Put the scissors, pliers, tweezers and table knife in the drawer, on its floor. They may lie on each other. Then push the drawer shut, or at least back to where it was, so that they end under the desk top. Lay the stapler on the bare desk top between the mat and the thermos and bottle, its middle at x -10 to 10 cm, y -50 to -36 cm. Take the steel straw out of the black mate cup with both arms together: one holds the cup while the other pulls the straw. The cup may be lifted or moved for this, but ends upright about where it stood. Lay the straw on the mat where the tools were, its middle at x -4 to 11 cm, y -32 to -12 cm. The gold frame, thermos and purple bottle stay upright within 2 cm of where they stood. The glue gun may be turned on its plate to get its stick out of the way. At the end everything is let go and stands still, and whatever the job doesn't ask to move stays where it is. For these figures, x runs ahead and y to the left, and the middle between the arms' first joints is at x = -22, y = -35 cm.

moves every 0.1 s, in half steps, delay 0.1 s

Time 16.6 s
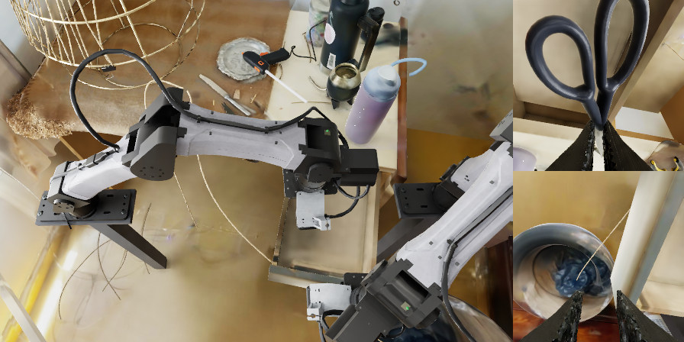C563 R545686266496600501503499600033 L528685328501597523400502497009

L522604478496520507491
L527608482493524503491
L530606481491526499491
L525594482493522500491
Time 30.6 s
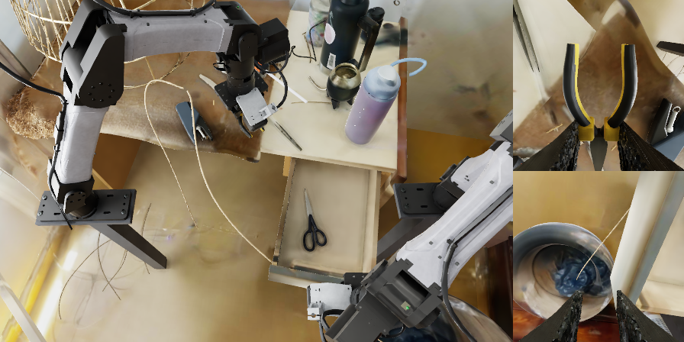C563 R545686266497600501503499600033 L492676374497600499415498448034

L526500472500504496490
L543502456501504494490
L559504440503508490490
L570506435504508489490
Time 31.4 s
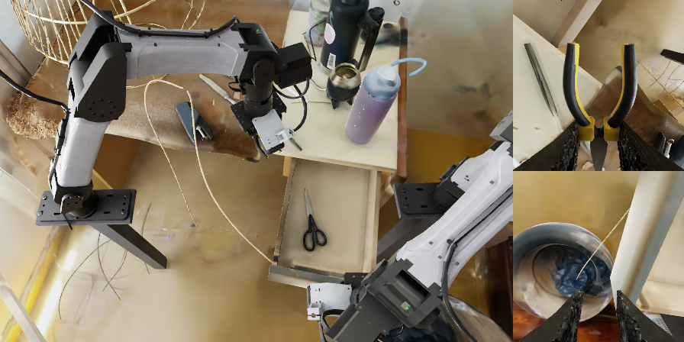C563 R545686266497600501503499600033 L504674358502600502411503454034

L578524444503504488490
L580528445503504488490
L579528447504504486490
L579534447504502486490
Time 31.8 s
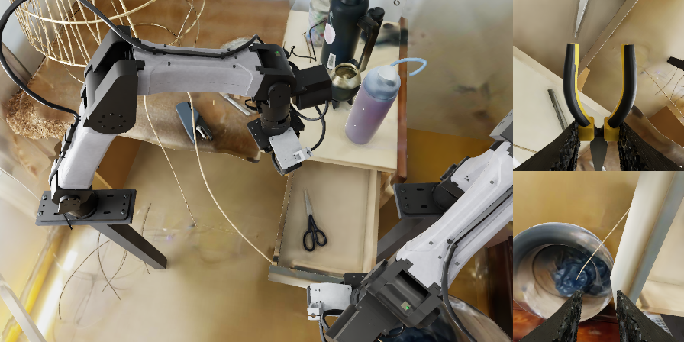C563 R545686266497600501503499600033 L514676348506600502410506457034

L578538449503502488490
L581542451504502489490
L580546453504502489490
L578550456504502489490
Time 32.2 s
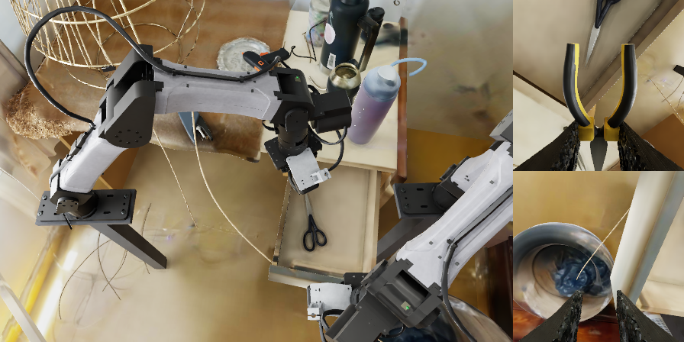C563 R545686266497600501503499600033 L523680338508600502409508460034

L576554459504502489490
L575562468504504486490
L574566474504504486490
L574574482505506484490
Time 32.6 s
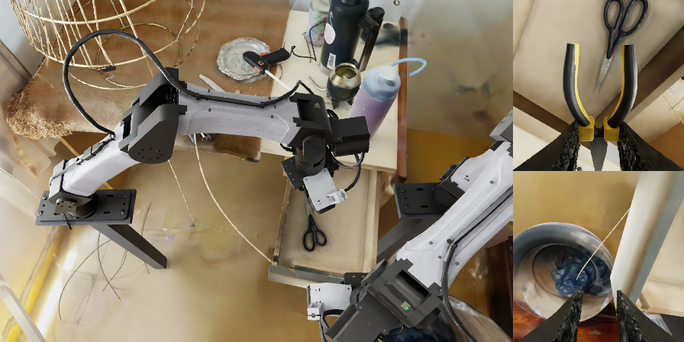C563 R545686266497600501503499600033 L531688332511599502408510462034

L577578485504508481490
L573578488505510480490
L567572489504510481490
L558554493504510481490
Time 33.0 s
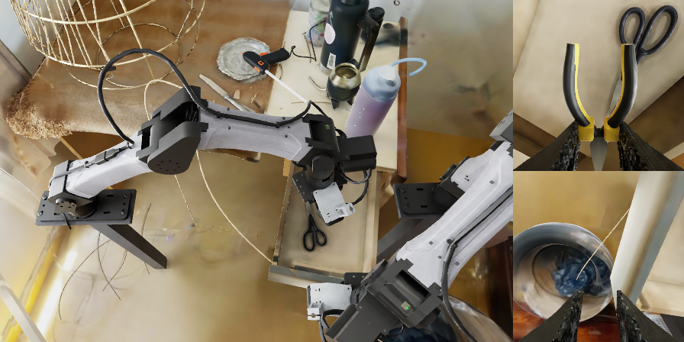C563 R545686266497600501503499600033 L538699329514599501408513464034

L550548495503510483490
L542544497505510484490
L537546497504508486490
L531544495504508489490
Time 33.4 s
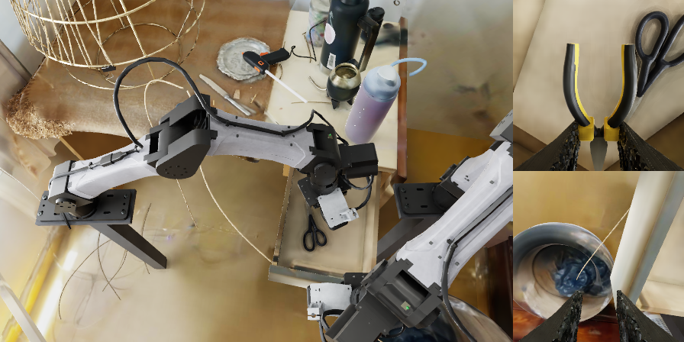C563 R545686266497600501503499600033 L542703329518598502408517464034

L525544497503508490490
L521542496504508493490
L519542495504508493490
L518546497504508493490
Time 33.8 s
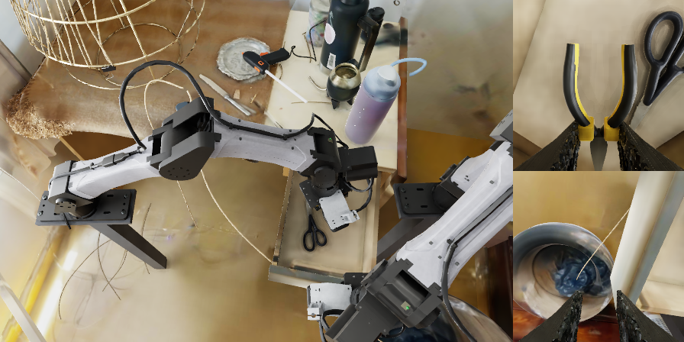C563 R545686266497600501503499600033 L542706329518598502408518464034

L519544495504508493490
L518544497504508493490
L516540496504508493490
L516534496504508493490
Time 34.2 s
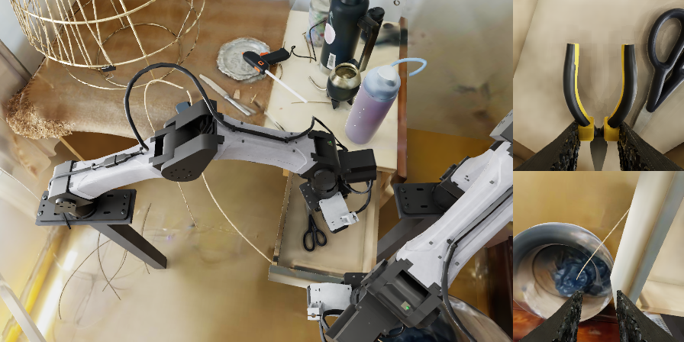C563 R545686266497600501503499600033 L543708329519598502408518464034

L514530497504508493520
L512530496504508493520
L512530496503508495519
L508530495505508496500
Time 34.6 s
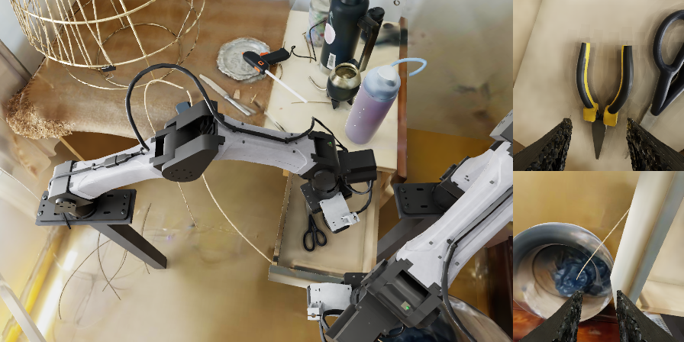C563 R545686266497600501503499600033 L544708329521598502408520465052

L507528497504506498500
L501526498
L499520502
L498510503
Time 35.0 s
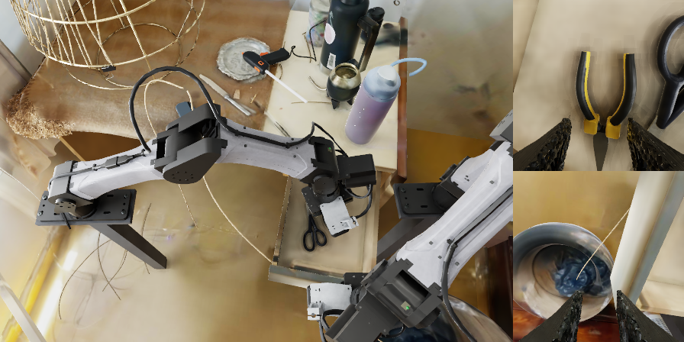C563 R545686266497600501503499600033 L545712328522598501408521468053

L500500504
L501496503
hold
hold
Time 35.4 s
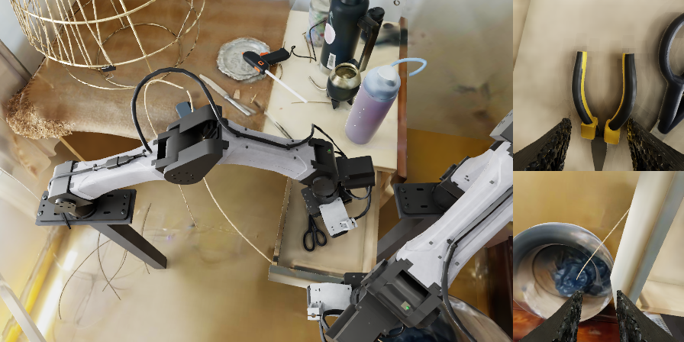C563 R545686266497600501503499600033 L545712328522598502408521468053

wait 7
L499488502
L500476500
L502456501
L502436501
L499416506
L497400512
L482388526499498495500
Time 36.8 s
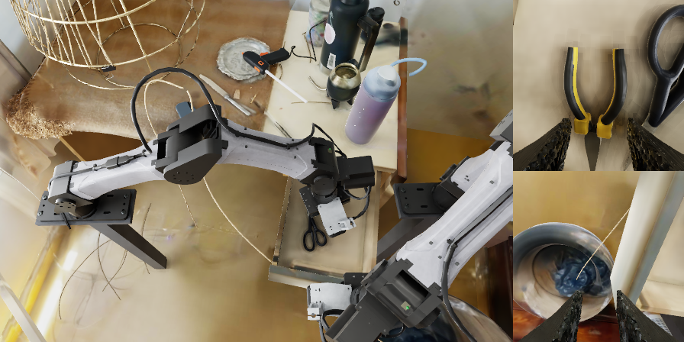C563 R545686266497600501503499600033 L542711328518598502407518468053

L469382535499496495500
L454390549498492499500
L448404562499488502500
L443418564497486505492
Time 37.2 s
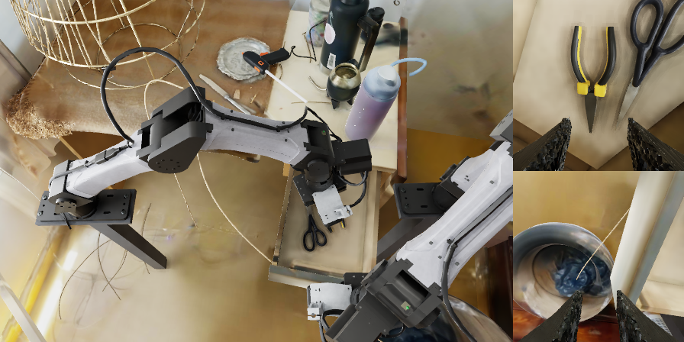C563 R545686266497600501503499600033 L537699334518598503408518464053

L438424561496484507492
L436424555495484509491
L437422553495482509495
L437420553495480509493
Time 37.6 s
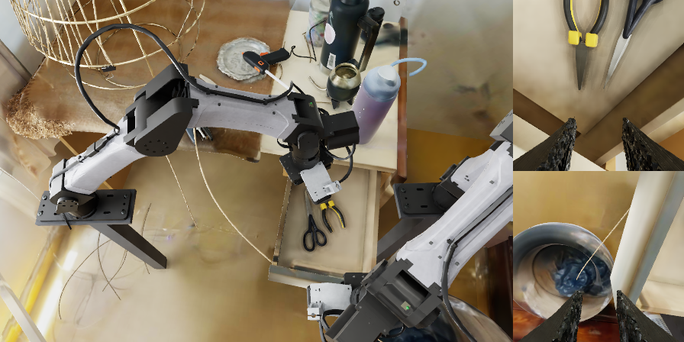C563 R545686266497600501503499600033 L528693344511599503411512457041

L433420553495480509495
L429424553494478510492
L427426552492478509494
L426430553493478508494
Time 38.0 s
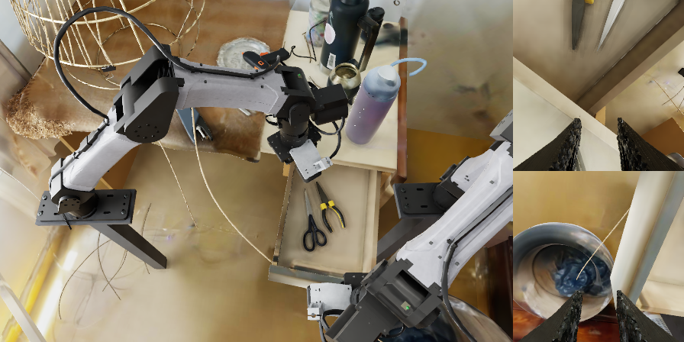C563 R545686266497600501503499600033 L520687353506600503415507448032

L424436552493480508500
L426442553494482506500
L430446554495484504500
L431454556493488503500
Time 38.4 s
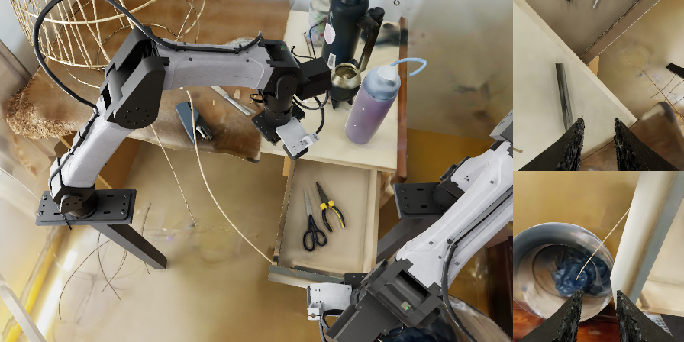C563 R545686266497600501503499600033 L510683364501600502421502439029

L433456557495490501500
L433460557496494500500
L434460556496494500500
L436458555497496498500
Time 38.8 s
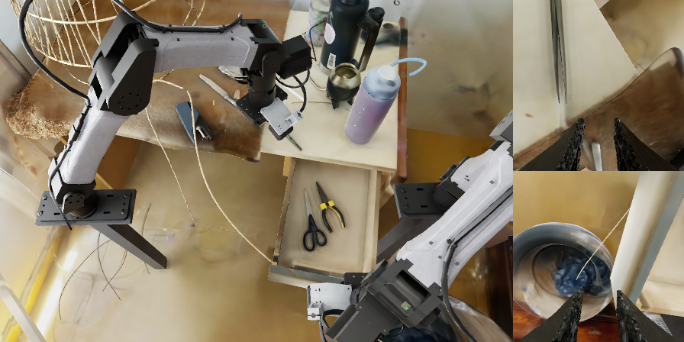C563 R545686266497600501503499600033 L501683375498600500425499433029

L438458556498496496500
L438460552497498498500
L447460545497498498500
L456462534
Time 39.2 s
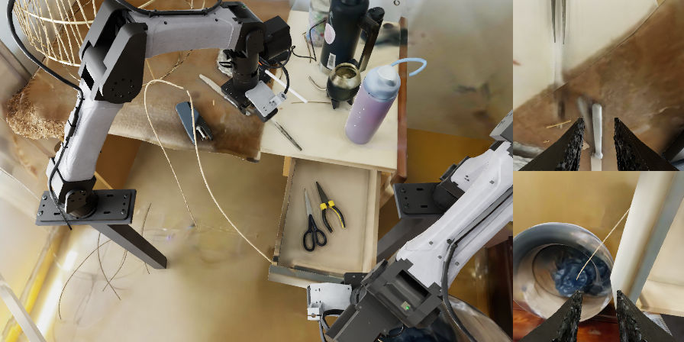C563 R545686266497600501503499600033 L492682386497600500429498430029

L472462516
L477462512499502497500
L478460510
L476460513
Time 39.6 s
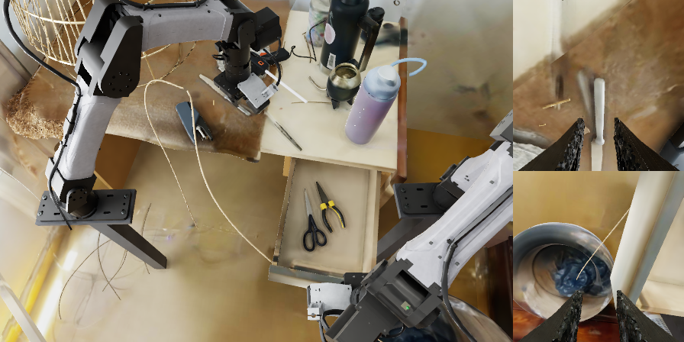C563 R545686266497600501503499600033 L489682389497600499429497430029

L475462515499500497500
L476460513
L479460511499500497500
L480460509
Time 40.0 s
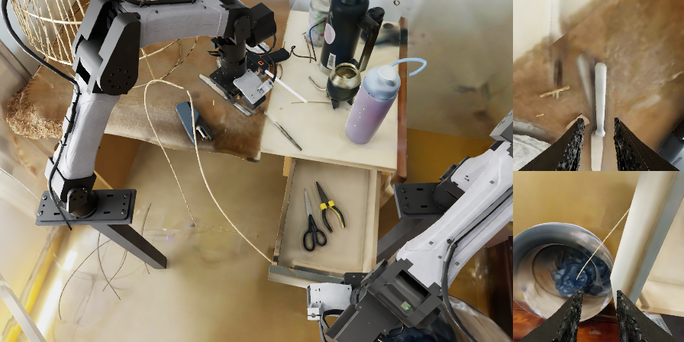C563 R545686266497600501503499600033 L487682392496600499430497429029

L481460512
L486460508
L490460505
L495460501
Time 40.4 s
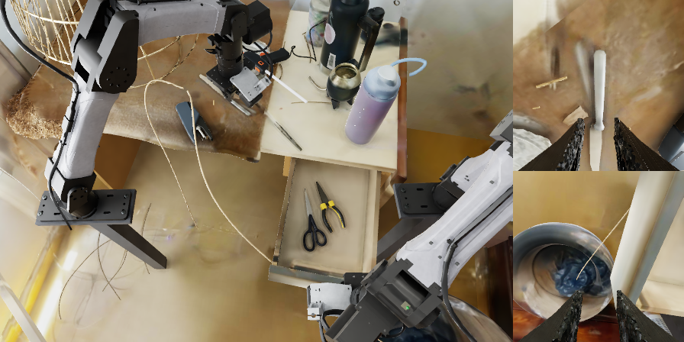C563 R545686266497600501503499600033 L485682393496600498430496429029

L495460501
L495460501
L495460501
L497464501
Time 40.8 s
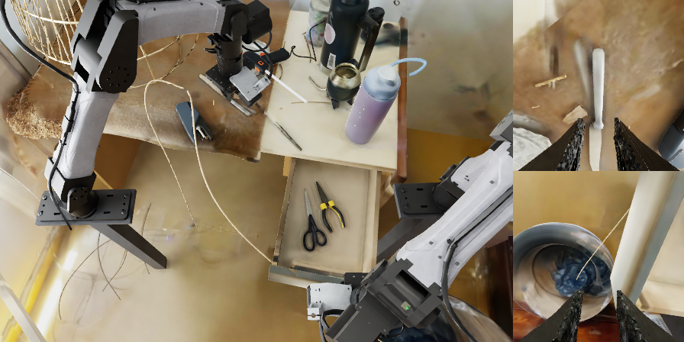C563 R545686266497600501503499600033 L484681393496600498430496429029

L498470499
L501480498
L501494498
L501502498
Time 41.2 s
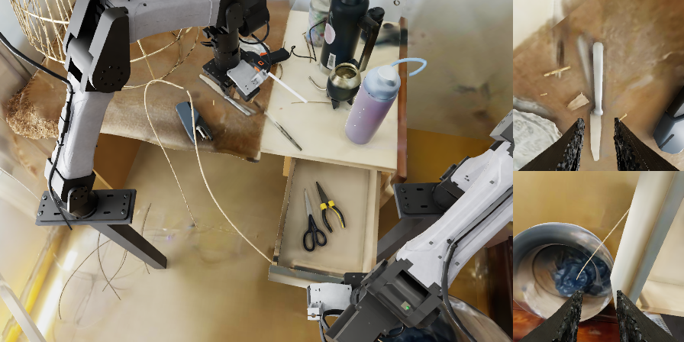C563 R545686266497600501503499600033 L484677393498600500429498429029

L501506498
L501506498
L501506498
L501506498
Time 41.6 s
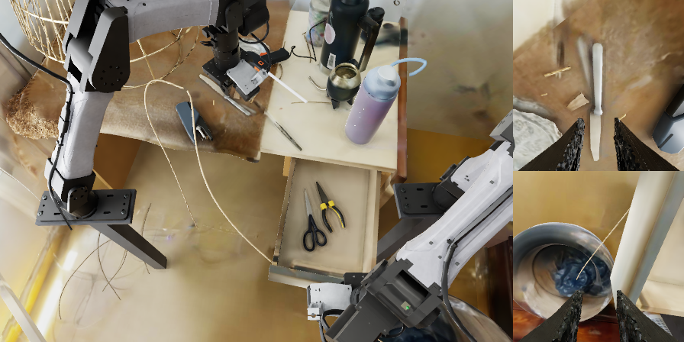C563 R545686266497600501503499600033 L484677393498600499429498429029

L500506500
L500504500
L500506500
L500504500
L500504500
L503514499
L503522499
L503536499
L503546499
L505550499
L508544502
L508542502
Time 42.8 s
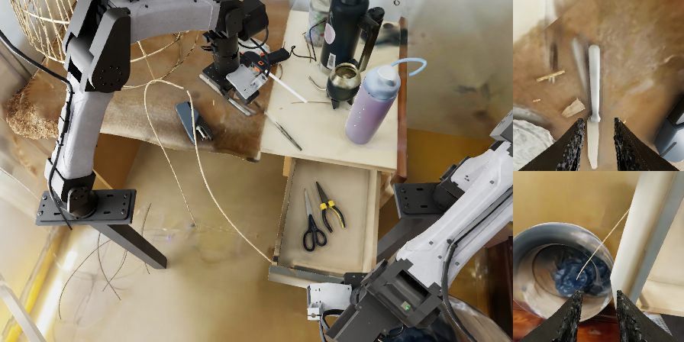C563 R545686266497600501503499600033 L484680393498600499429498429029

L508542502
L505546499
L504548498
L502552497
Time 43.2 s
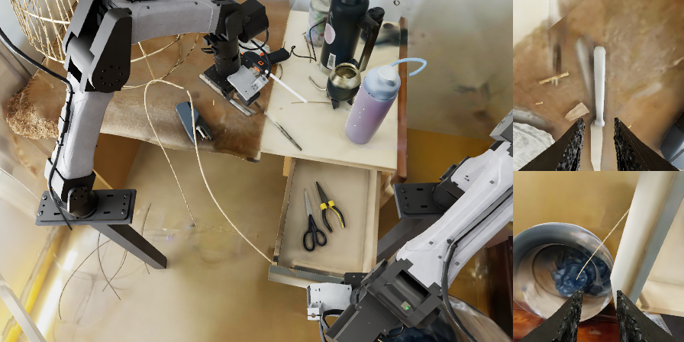C563 R545686266497600501503499600033 L484682393499600500429500429029

L502552497
L502546497
L502544497
L502542497
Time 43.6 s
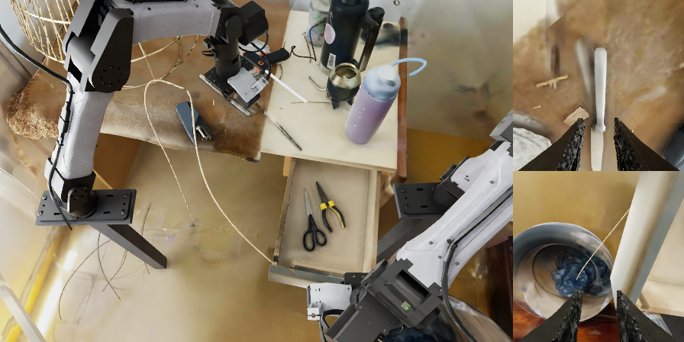C563 R545686266497600501503499600033 L485683393500600501429501429029

L500542496497498505500
L500540496495498504500
L499540495495498504500
L499534495497498505500
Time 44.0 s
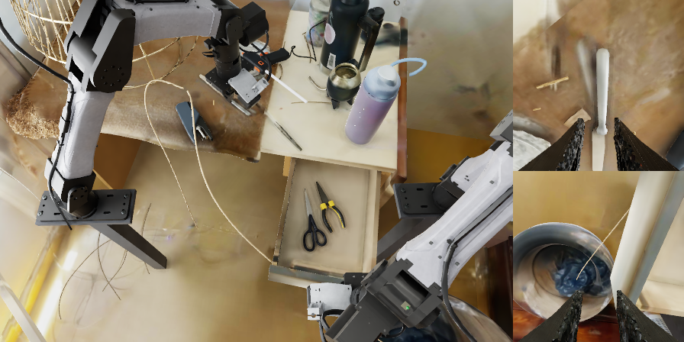C563 R545686266497600501503499600033 L485686393499600500429499429029

L499520495
L503506499
hold
L501502503500498500471
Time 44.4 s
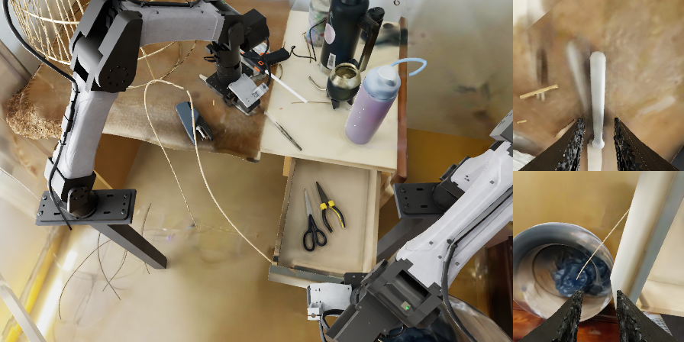C563 R545686266497600501503499600033 L484688393498600499430498429029

L501502503500498500471
L493502496498500503490
L494502494498500503491
L494502494498500503491
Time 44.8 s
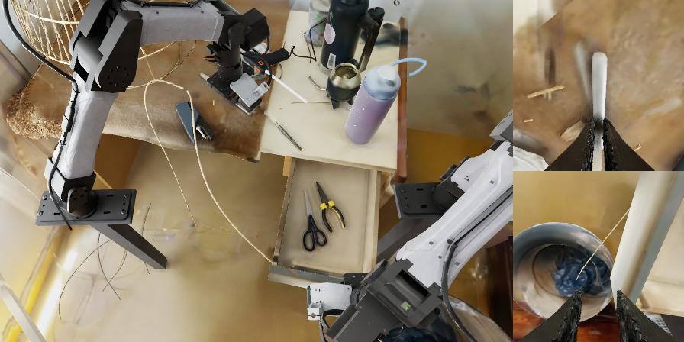C563 R545686266497600501503499600033 L485688394499600500430499428010

L493502496498500503491
L493494496
L495484497
L500466493
L502448492
L519426488
L533412480
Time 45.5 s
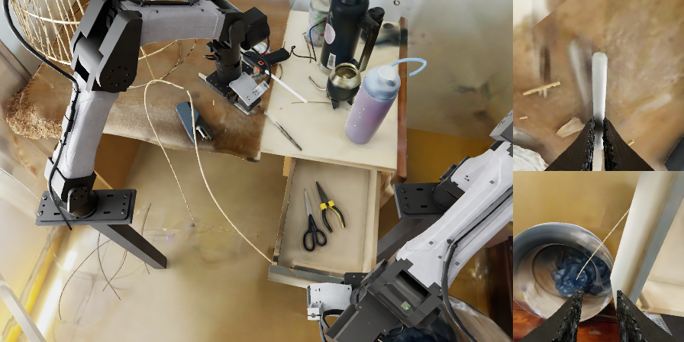C563 R545686266497600501503499600033 L485685393497600498431497428010

L529430480
L513454482
L497476489
L497478498
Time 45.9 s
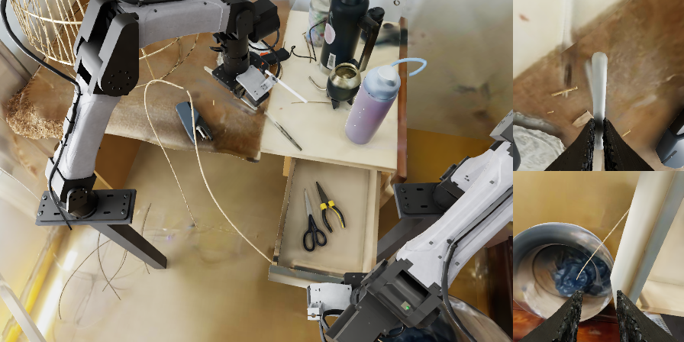C563 R545686266497600501503499600033 L489679390497600498430497429010

L502478501
L503478502
L505480503
L504482505
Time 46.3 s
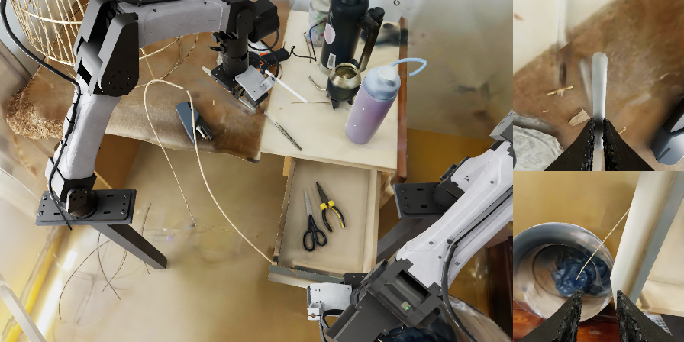C563 R545686266497600501503499600033 L489678390497600498430496429010

L502486504
L502488501
L502492501
L502492501
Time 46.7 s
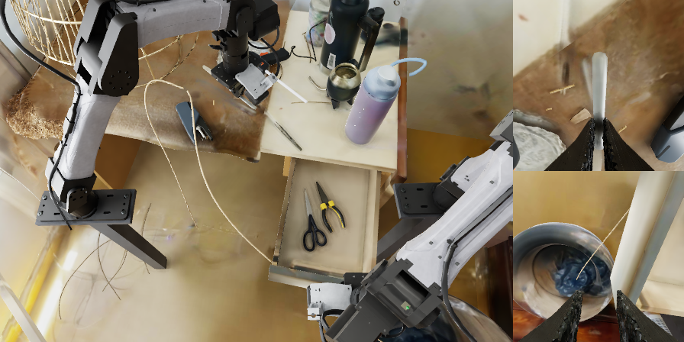C563 R545686266497600501503499600033 L489677390497600498430496429010

L501492503
L502492501
L502492501
L502492501
L501492503
L501492503
L502492501
L502492501
L502494501
L502494501
L502496501
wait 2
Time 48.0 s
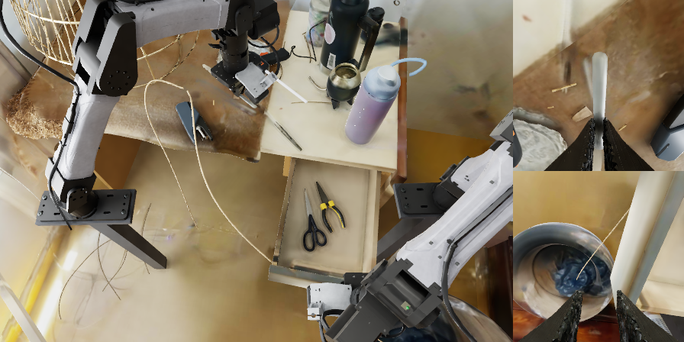C563 R545686266497600501503499600033 L489676390498600499430497429010

L508500486503506499491
L516502470504512500491
L527502448507522500491
L537508431509530501491
L544512426512534500491
L545514429513536501491
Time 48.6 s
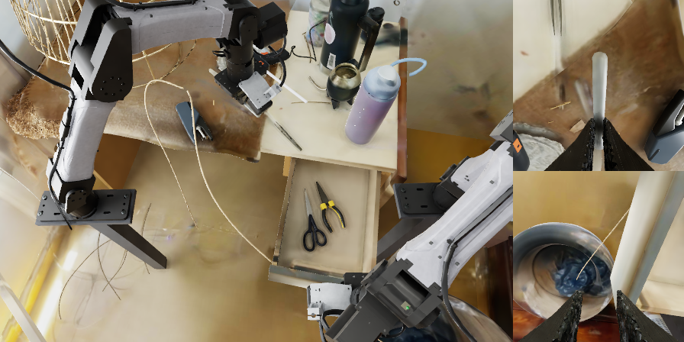C563 R545686266497600501503499600033 L494674379498600501422499437010

L543516433513536501491
L543514437514536499491
L541514436516536500491
L541512436516536500491
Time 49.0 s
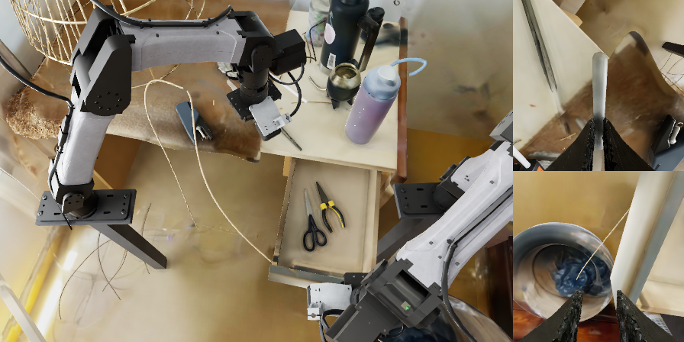C563 R545686266497600501503499600033 L500675366498600506412501452010

L544512435516536500491
L544512435516536500491
L543514437514536499491
L543516437514536499491
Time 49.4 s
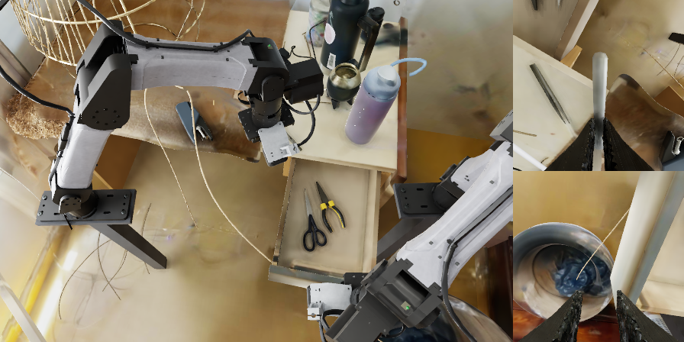C563 R545686266497600501503499600033 L507675354499599512405503469010

L546520439512534500491
L549526438512532500491
L553534439507528500491
L552550438505526503491
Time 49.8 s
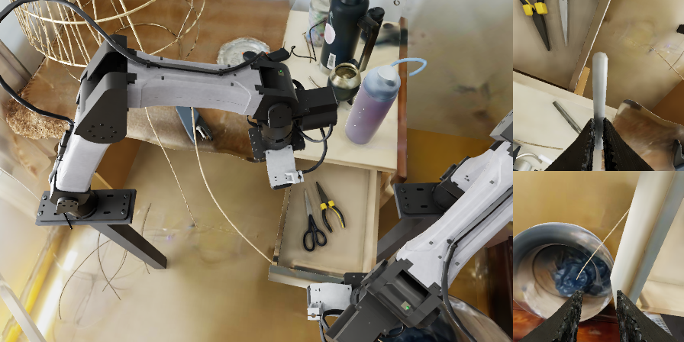C563 R545686266497600501503499600033 L513672342505599515402507484010

L549568438501522505491
L544580438499520509491
L545580436498520508491
L547578433496520507491
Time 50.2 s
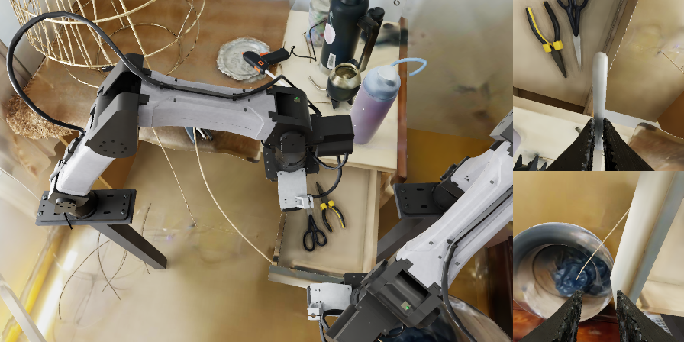C563 R545686266497600501503499600033 L520676332507599515400508494010

L545578429493520508491
L541578424492518509491
L534582425491518511491
L528586426490516513491
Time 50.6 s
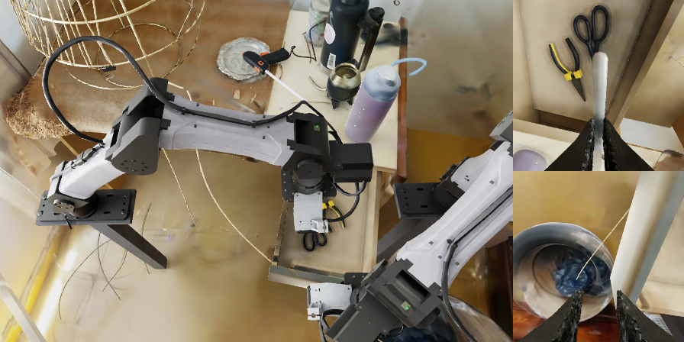C563 R545686266497600501503499600033 L530680321511599512401511502010

L516596447489506514491
L510606468486494515491
L498616496483480516491
L495618509485474514491
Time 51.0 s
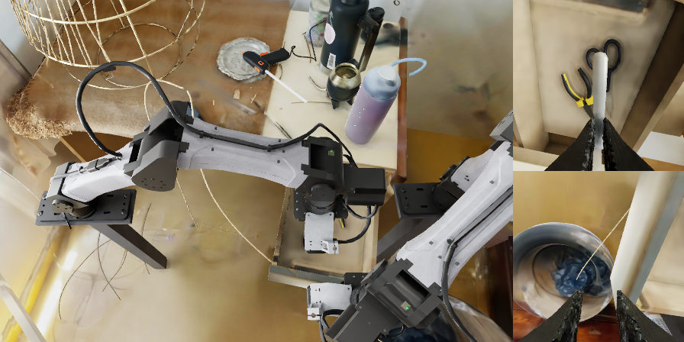C563 R545686266497600501503499600033 L533688314509599507400509503010

L496602514487474511491
L498600515489480507491
L495602509490484508491
L492606502492490509491
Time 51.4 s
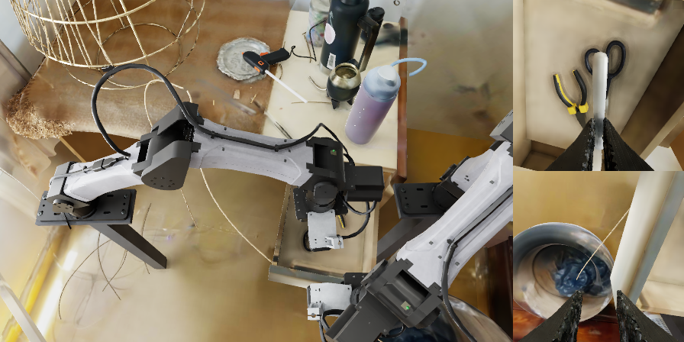C563 R545686266497600501503499600033 L534693317508600503401508492010

L491598499495492509491
L489594498495494509491
L491590499497496510491
L490590501497496510491
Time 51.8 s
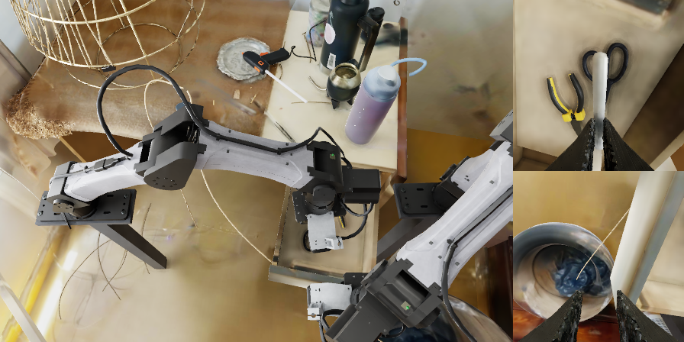C563 R545686266497600501503499600033 L534697316508600502401508490010

L488594500497496510491
L490590501497496510491
L488588500497496510491
L486584501497498510491
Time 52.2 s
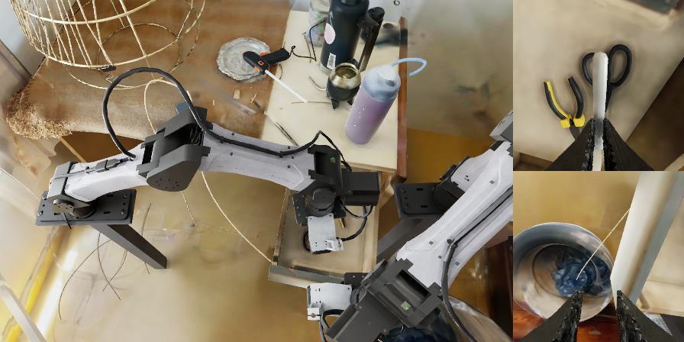C563 R545686266497600501503499600033 L534700316508600502401508490010

L487576502498498508491
L487572502498498508517
L486568501497498510517
L486568501497498510514
